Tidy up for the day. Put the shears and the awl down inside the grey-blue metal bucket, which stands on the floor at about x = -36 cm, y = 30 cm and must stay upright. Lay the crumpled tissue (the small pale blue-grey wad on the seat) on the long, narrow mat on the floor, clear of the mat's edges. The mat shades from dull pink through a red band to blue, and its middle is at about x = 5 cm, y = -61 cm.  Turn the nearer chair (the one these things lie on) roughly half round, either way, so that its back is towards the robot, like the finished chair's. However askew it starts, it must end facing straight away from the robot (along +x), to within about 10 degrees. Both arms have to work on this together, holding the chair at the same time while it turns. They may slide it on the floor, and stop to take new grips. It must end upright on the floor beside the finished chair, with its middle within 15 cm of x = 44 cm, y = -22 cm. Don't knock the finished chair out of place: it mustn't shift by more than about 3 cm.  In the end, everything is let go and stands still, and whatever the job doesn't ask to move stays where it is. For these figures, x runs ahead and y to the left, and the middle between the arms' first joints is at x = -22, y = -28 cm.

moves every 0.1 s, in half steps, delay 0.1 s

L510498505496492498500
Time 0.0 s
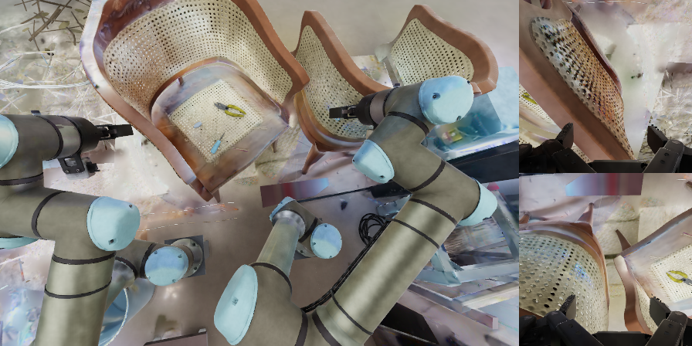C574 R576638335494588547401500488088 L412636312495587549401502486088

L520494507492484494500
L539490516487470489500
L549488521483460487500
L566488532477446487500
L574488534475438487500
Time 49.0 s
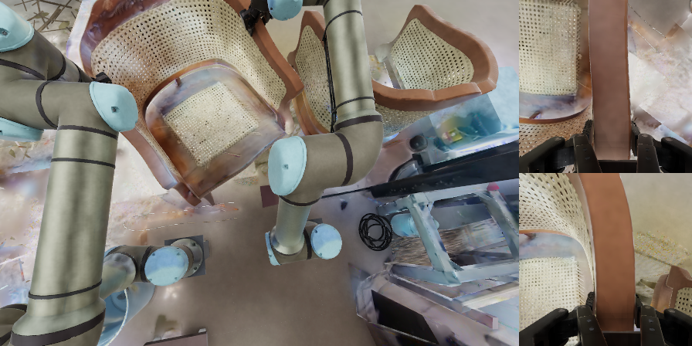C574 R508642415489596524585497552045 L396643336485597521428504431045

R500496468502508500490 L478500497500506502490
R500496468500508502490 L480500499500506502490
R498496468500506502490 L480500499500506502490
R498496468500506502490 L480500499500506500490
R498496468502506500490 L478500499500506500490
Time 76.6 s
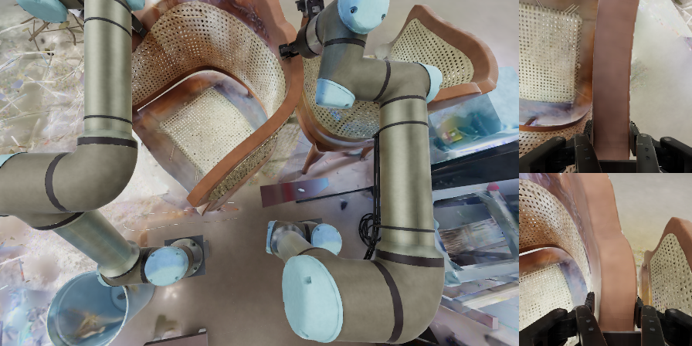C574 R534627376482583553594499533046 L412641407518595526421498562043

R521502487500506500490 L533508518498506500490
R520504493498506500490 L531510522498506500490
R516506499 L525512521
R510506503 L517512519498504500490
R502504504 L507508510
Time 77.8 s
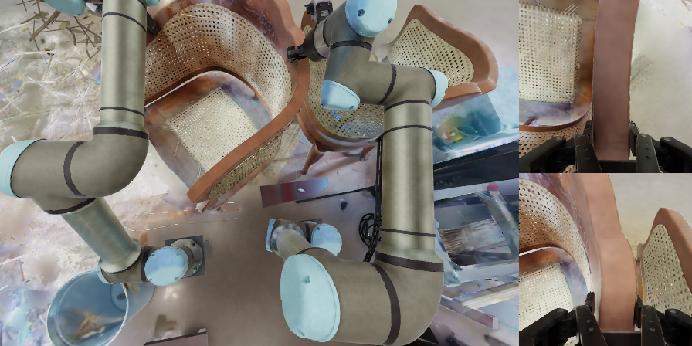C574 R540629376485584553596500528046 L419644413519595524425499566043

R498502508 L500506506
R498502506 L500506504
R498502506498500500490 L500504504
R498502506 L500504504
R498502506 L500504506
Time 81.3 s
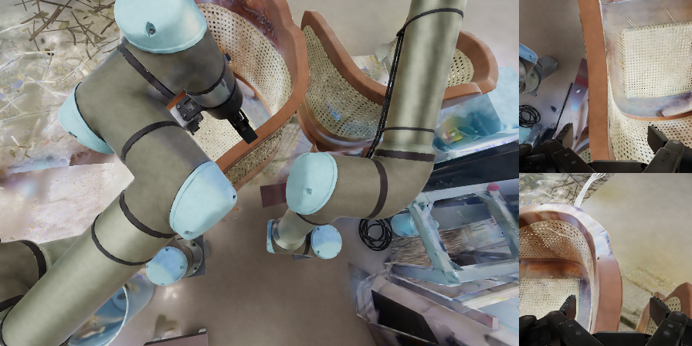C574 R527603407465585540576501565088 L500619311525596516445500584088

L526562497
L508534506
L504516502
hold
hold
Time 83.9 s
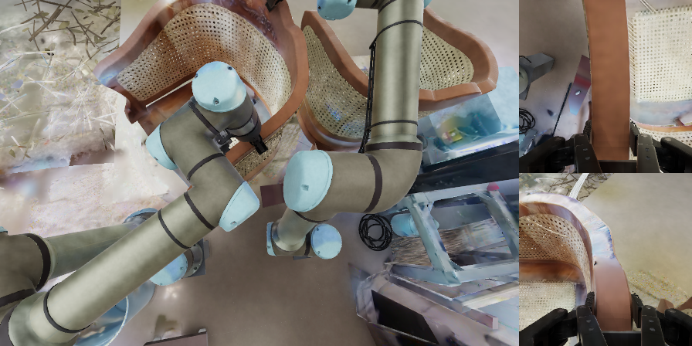C574 R520619415465584541575500566046 L510647313525596516445500584044

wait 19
R500502498 L502500500
R502500498 L504500500
R508500496 L508500498500500502490
R512500497500500502490 L512500499
R520498495 L518498497500500504490
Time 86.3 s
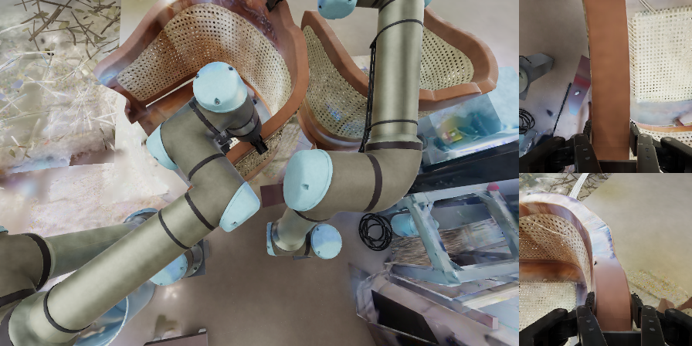C574 R521619415464584540575501566046 L510647313524596516445500583044

R528498498 L520498499
R532498496500502502490 L522498499
R536498496 L520498499500502502490
R538498496502504502490 L514498501500504504490
R536498498500506502490 L508498504502506504490
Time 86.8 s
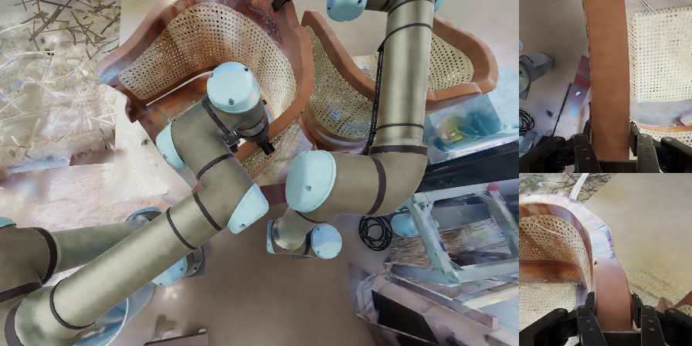C574 R525618414462583541576502565045 L514646313522596516445499584044

R530500502500508500490 L498500506502508502490
R524500503500508500490 L491500510500508500490
R516500503500508498490 L488500507498508500490
R518500503500508498490 L488500507498506500490
R518500503500508498490 L487500509500506500490
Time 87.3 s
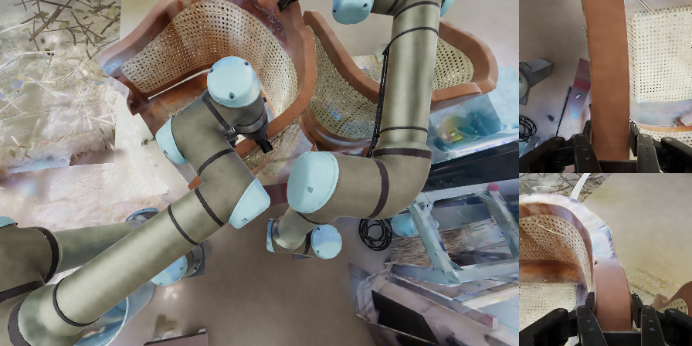C574 R529618415463583543579503562046 L513646314521597515450498587044

R518500503500508500490 L485500509500508500490
R518500503500510500490 L485500509500508500490
R518500503500510498490 L485500509500508500490
R518500503500508498490 L487500509500506500490
R518500503500508498490 L487500509500508500490
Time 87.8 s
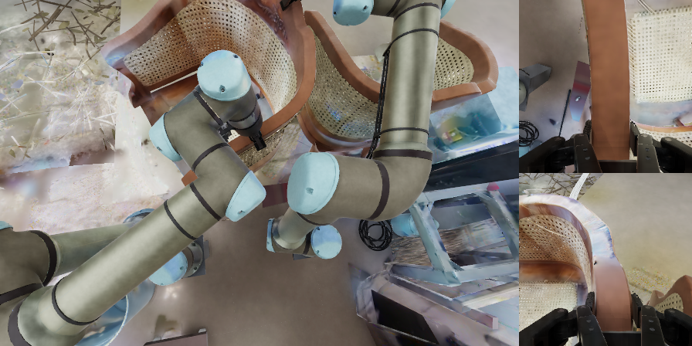C574 R532618416466583545582503557045 L509646316522597514455497589044

R518500503500508498490 L487500509500508500490
R520500503500510498490 L487500509500508498490
R518500503500508498490 L489500509500506498490
R518500501500508498490 L489500509500508498490
R518500501500508498490 L487500509498508500490
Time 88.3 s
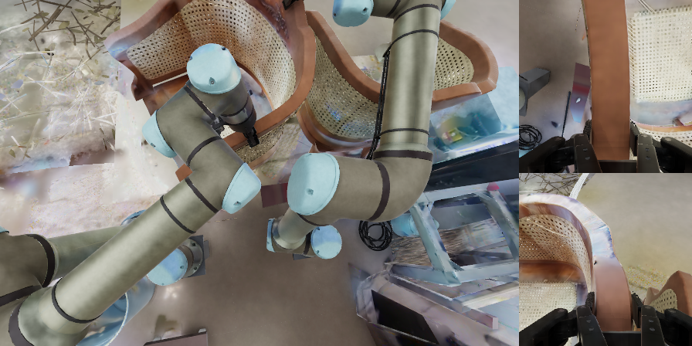C574 R534618416469583546585503552045 L506646318523596513460497591044

R520500501500508498490 L487500509498508500490
R520500501500508498490 L489500509498506500490
R520500501500508498490 L489500509500508500490
R520500501500510498490 L487500511500508500490
R520502503500510500490 L487500511500508500490
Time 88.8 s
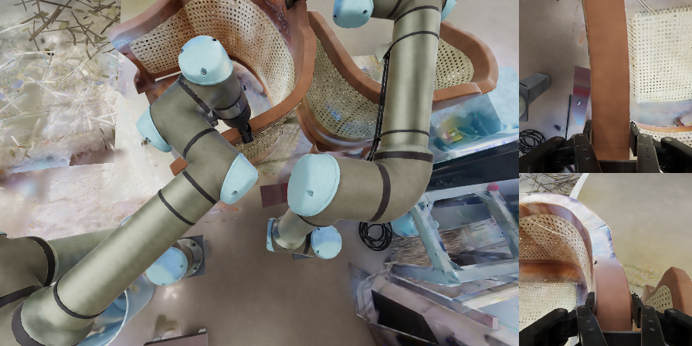C574 R536618417471583548588503548045 L503646321523597511465497594044

R520502501500508500490 L487498511500508500490
R518500501500508500490 L489498509500508500490
R518500501500508498490 L489500509500508498490
R518500501500508498490 L491498510498506498490
R516502501500506498490 L494498508
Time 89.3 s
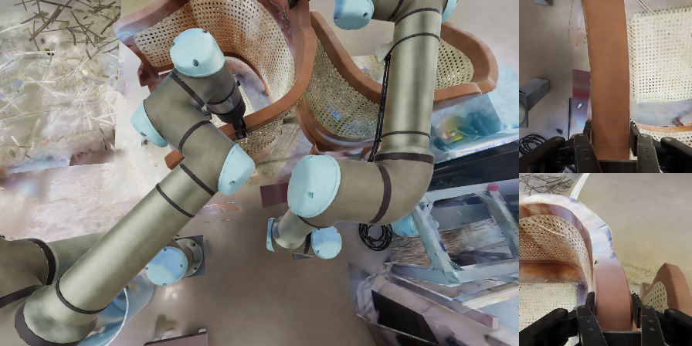C574 R538618417474583550590503543045 L499646323524597511471497596044

R514502501 L498498504498504500490
R512500499
R510500499
R510502499
R510500499
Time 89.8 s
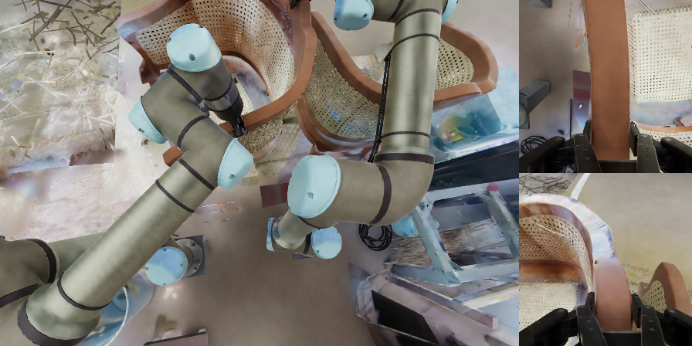C574 R539618417474583550591503541045 L498646324524597509472498596044

R510500499
R510502499
R508502498
R508502498
R508500500
R508500500
R508502500
R508502500
R508502500
R506502500 L500500502
R506502502 L502498506
R510502503500504498490 L497498510500502500490
R512502501498506498490 L493498512500504500490
R514502499498508498490 L489500513502506500490
R516502499498508498490 L487500513500508498490
R516502499500508500490 L487500515500508498490
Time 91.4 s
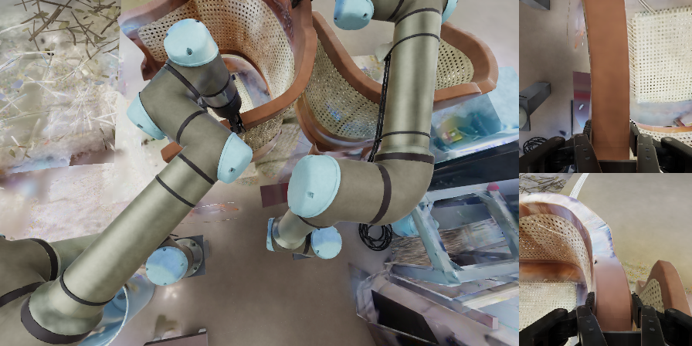C574 R540618418476583551592503538045 L497646326524597509475498597044

R516502499500510500490 L487500515500508500490
R516502499500510500490 L489500513500506500490
R516502499498508498490 L489500513500506500490
R518502499498508498490 L489500513500508500490
R518500497498508498490 L489500513500508500490
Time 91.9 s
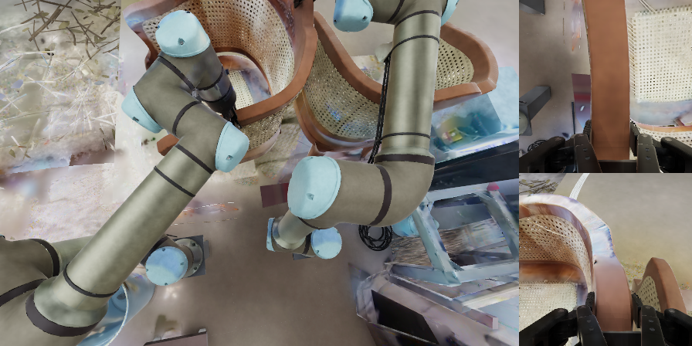C574 R543618418479583552595503532045 L494646329525597507481498598044

R518500499500508498490 L489500515500508500490
R518500499500508498490 L489500513500506500490
R518500497500508498490 L489500513500508500490
R518500497500510500490 L489500513500508500490
R518500497500510500490 L489500515500508500490
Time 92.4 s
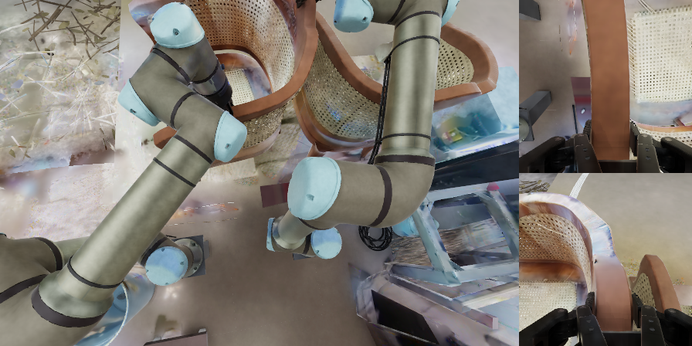C574 R545618418483583553596503527045 L491646332525597506487498599044

R516500497500508500490 L491500514500506500490
R518500497500508498490 L491500514500506498490
R518500497500508498490 L491500516500508498490
R518500497498510498490 L491500516500508500490
R518500497498508498490 L491500516500508500490
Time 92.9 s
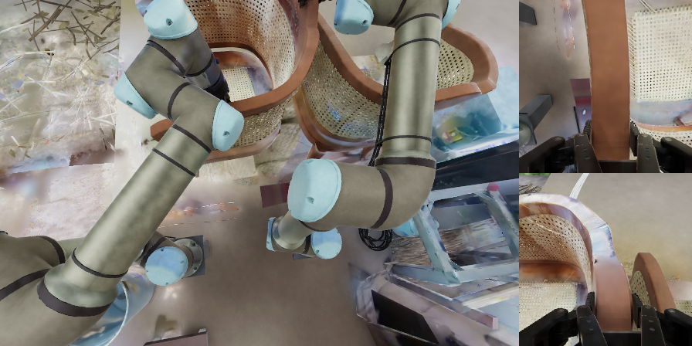C574 R547618418486583554598503521045 L489646335526596504492498600044

R516500497498508498490 L491500514500506500490
R514500497500508500490 L489500515500508500490
R516500499500508498490 L489500517500508500490
R514502499500508498490 L487500517500508500490
R510502503498508498490 L487500519498506498490
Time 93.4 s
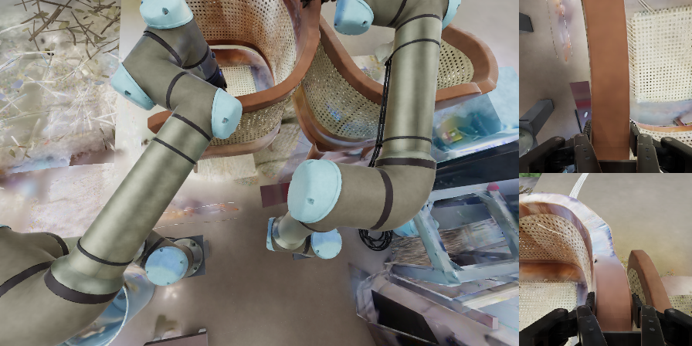C574 R550618418489583555599503516045 L486646339526597503499497600044

R506502506498508498490 L485500523498506498490
R501502510498506498490 L485500521
R497502510498504498490 L485502517498504498490
R500502506 L491500510
L496500504
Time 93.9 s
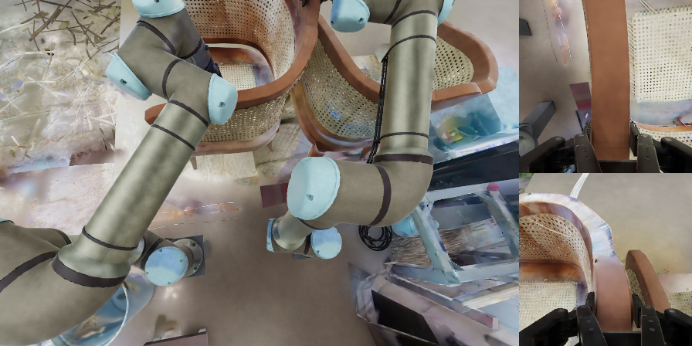C574 R549618420492583554599502512045 L483646343527596501502499600044

R506500498 L502500498
R506500498
R506500498
R506500498
R506500498
R506500498
R506500498
R506500498
R506500498
R504500498
R504500498
R500502504 L498500504
R496502508498500496490 L494500508
R493502510 L493500510
R496502508 L496500508498500498490
R498502506 L496500508
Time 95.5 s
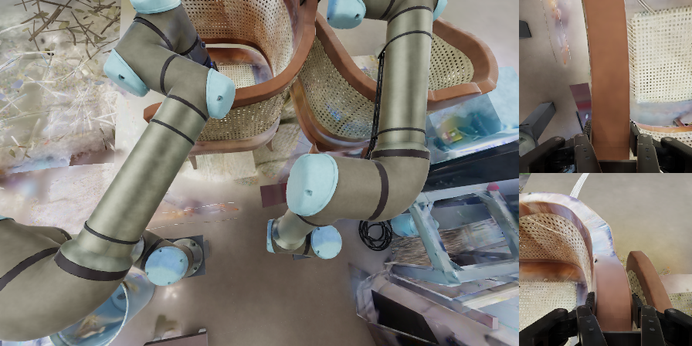C574 R548619421493584554599501512045 L482646345527596500503499600044

R498502506 L496500506
R498502504 L498500506
R498502504 L498500506
R498502504498502498490 L498500506
R496502506 L496500508500498498490
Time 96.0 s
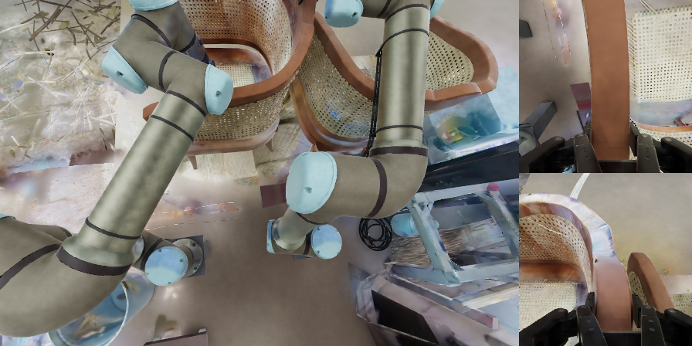C574 R547619422493584554599501511045 L481647346528596499503500600044

R496502506 L496500508
R494500506 L494500508
R492498506 L492498508
R490496505498498500490 L490498507
R486494507 L487496509
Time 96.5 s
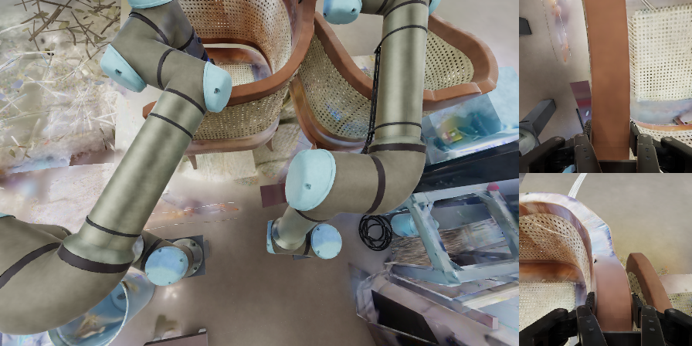C574 R547618423495585553599500510046 L481646346530596499502500600044

R485494509 L485494509498500500490
R481490511498498498490 L483492513
R481490513 L481490515
R475486511498500498490 L477490513498500500490
R476488507498502498490 L473488511
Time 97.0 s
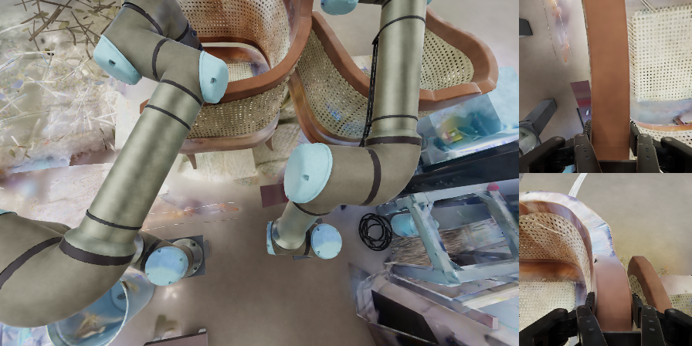C574 R544616426496585552599499511046 L478644348530595498503501600044

R470486498 L464488506498502498490
R471488490498504498490 L460488504498504498490
R475494481 L460494496498506500490
R479498475498506500490 L464498492500506502490
R482500471 L469502488500506502490
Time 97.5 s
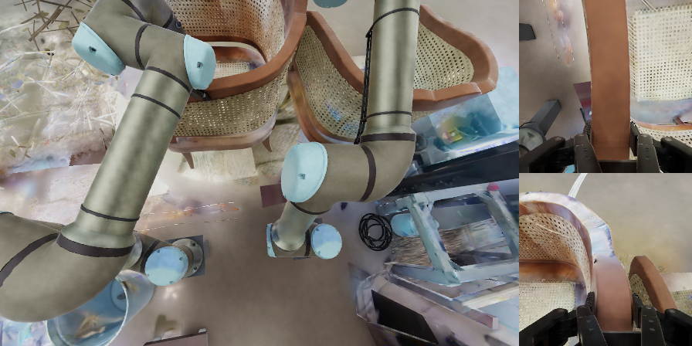C574 R540614424499586551600497507046 L472641349532595495506503600044

R480500469500506502490 L465502488
R482502469 L467502486500506500490
R480500469500506500490 L467504486
R480500471 L467502488502506502490
R480500469500506500490 L467502488500506502490
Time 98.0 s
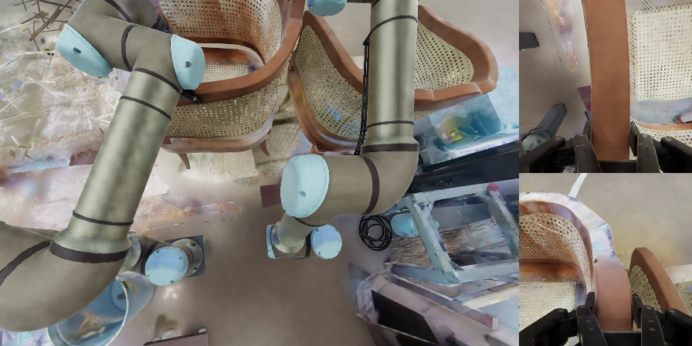C574 R537614418501586551600497503046 L466641346532595494510503599044

R482502469 L467502490500506502490
R480500471500506502490 L467502490500506502490
R480500471500504500490 L469502490502506502490
R478500471500506500490 L467502488502506502490
R480502469500504500490 L467502488500506500490
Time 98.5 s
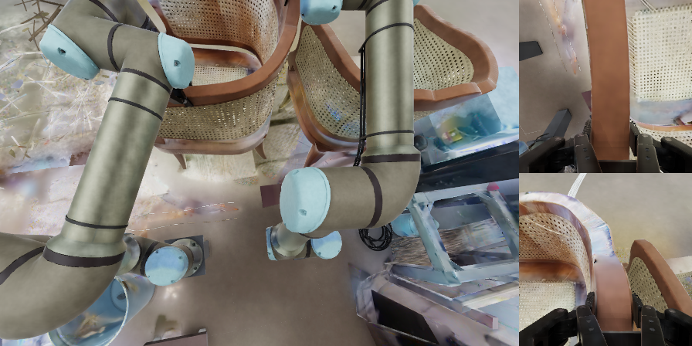C574 R534614411504586551600497498046 L460641343531595492515503599044

R480500471500506502490 L467502490500506500490
R480502471 L467502490
R480500473500504500490 L466502492502506502490
R478502471500504500490 L466502492
R478502471500506500490 L464500492502506502490
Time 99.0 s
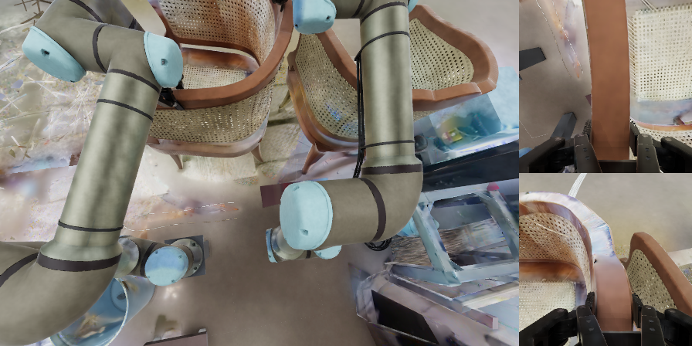C574 R531614405506586551600497493046 L453641340531595491520503598044

R480502471 L466502492500506502490
R478502473500504502490 L466502492500506502490
R478500473500504502490 L468502492500506502490
R478502473500506502490 L466502492500506500490
R478502471500506500490 L466500492500506500490
